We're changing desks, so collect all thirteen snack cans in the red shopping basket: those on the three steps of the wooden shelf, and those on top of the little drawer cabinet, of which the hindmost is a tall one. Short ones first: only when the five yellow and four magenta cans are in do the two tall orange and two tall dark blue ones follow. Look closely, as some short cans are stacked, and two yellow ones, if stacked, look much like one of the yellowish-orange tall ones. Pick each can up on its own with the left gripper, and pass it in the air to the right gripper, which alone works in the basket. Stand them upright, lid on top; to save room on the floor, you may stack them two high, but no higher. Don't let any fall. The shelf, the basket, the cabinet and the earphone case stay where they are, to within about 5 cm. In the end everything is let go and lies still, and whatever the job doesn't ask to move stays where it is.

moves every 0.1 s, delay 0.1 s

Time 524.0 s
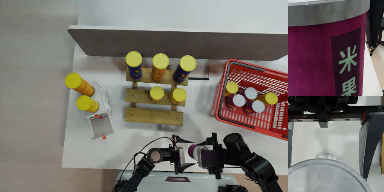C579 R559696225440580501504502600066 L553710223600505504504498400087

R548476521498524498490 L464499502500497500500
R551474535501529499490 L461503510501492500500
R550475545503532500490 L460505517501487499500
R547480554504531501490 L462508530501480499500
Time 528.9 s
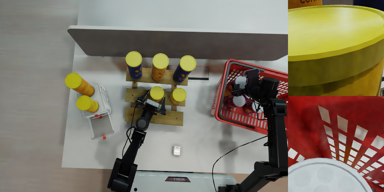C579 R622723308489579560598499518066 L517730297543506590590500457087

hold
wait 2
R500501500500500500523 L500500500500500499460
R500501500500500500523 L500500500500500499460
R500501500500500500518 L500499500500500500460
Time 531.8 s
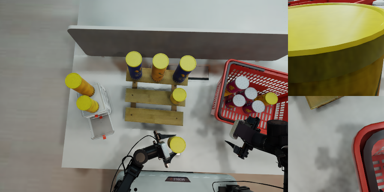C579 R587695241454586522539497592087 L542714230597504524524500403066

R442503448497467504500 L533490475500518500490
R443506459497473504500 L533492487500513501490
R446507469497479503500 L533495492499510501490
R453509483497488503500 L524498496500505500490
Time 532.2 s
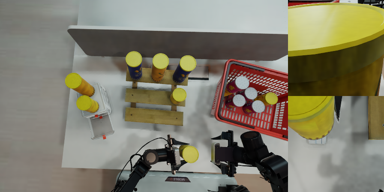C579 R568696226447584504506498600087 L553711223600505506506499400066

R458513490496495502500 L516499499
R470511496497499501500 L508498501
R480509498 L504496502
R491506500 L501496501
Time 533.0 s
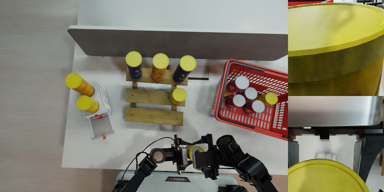C579 R553700223444583500498499600087 L558711223600506504504499400066

R499504499
R499503499
R499502498
hold
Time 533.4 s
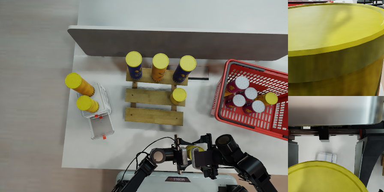C579 R552700223445583499498500600087 L559711223600505504504499400066

hold
hold
hold
R500500500500500500460
R500500500500500500460
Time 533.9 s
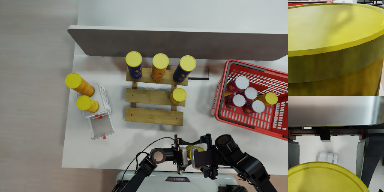C579 R552701222445584498498501600074 L559711223600505504504499400066

R500500500500500500460
R500500500500500500460
R500500500500500500460
R500500500500500500460
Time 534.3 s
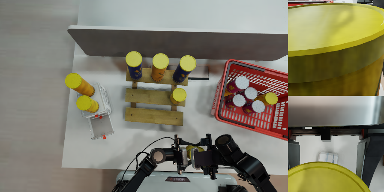C579 R552701222445584498498501600067 L559711223600505504504499400066

hold
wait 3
L500500500500500500522
L500500500500500500522
L500500500499500500518
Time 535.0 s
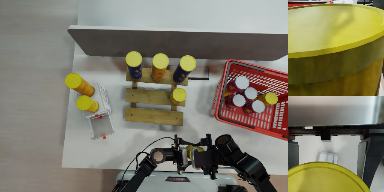C579 R552701222445584498498501600067 L559711223600505504504500400076

L499502500
L499502500
L499502500
L499502501
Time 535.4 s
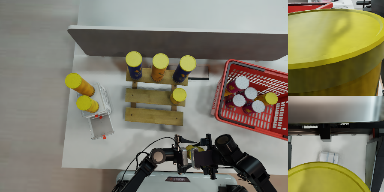C579 R552701222445584498498501600067 L559710223600504503503500400087

L500502501
hold
R505496501 L495501501
R510493501 L490501501
R521488503499505500490 L479499500
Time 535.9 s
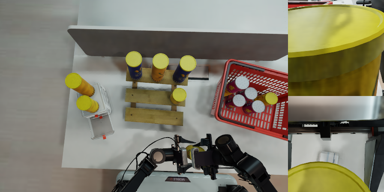C579 R553700222445584498498501600067 L558711223600505504504499400087

R529484505499509500490 L470498499
R538479509499517500490 L457498502501496500500
R543477512498524499490 L448499506501491500500
R548477522500531499490 L441500513502483499500
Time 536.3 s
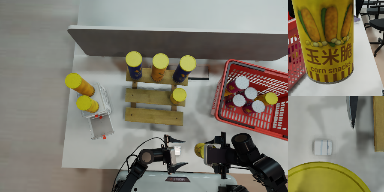C579 R567693227446584509519502598067 L541709225599504511511499401087

R550477529501534500490 L439501518502478499500
R550477538503535501490 L438501523501474499500
R549478542505535502490 L439501525501471499500
R551484548505535503490 L440502526500470499500
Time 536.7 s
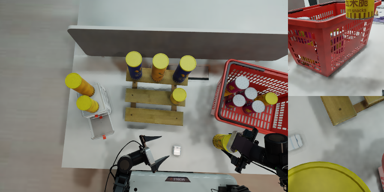C579 R586684240455583534559499581067 L517708233590501544544503410087

R552486553506536503490 L441502528500469499500
R553492557505535503490 L440502528500469499500
R555498558504534502490 L440502526500468499500
R554509556502531501490 L439501525500468499500
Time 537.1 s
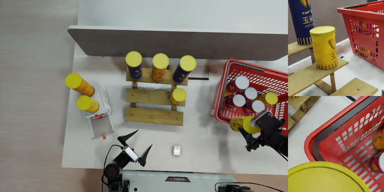C579 R606681260473579554588498547067 L494708244565499576576503435087

R552516554501530501490 L437501525499468499500
R551526551500528501490 L435501524499468499500
R551532550499528500490 L434499522499467499500
R550538547498527500490 L433496521499467499500
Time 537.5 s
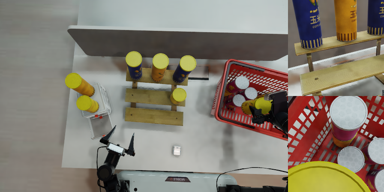C579 R623690276490581558599500517067 L474710252534501594594501466087

R549541545498526500490 L431495520499467499500
R546541542500524500490 L434496519499469500500
R543540539501523499490 L438495518499472500500
R534533531502518499490 L450496516500478500500
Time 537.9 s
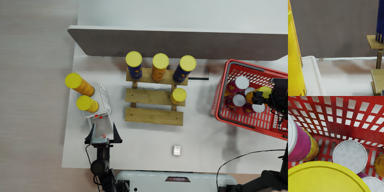C579 R642711294509584553599500483067 L446710261490506599600500510087

R527527523502514499490 L461497515501483500500
R518515514503509499490 L477498513502490501500
R511509508503505498490 L487497511502495501500
R507502504502503498490 L495495506
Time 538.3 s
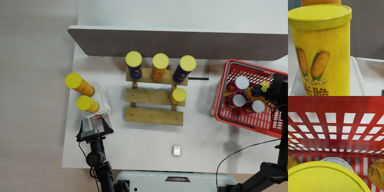C579 R648720299514585551596501472067 L437712265476507597597499524087

R505496503502502498490 L497494503
R505493502502502498490 L498495501
R505495501 L498496501
R504496501 L498496501
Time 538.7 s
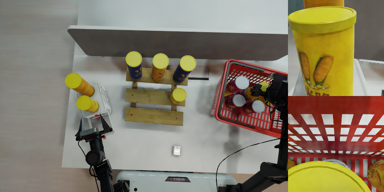C579 R648721299515584552596501471067 L436711266475506597597499525087

R504497501 L498496500
R503497501 L499497500
R502498500
hold
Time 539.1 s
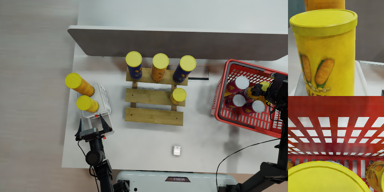C579 R649720300517584552595500470067 L435711266475505597597500525087

hold
hold
R500502500 L499501504
R500504500 L497502509
R500505500 L494505520
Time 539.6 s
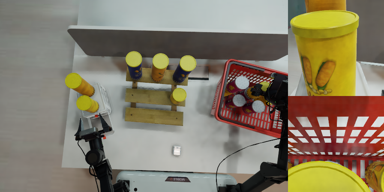C579 R649721300517584551595499470067 L435711267475505597597500526087

R500504501 L492506529
R500502501 L492507533
R500502500 L492506534
R500502499 L494505525
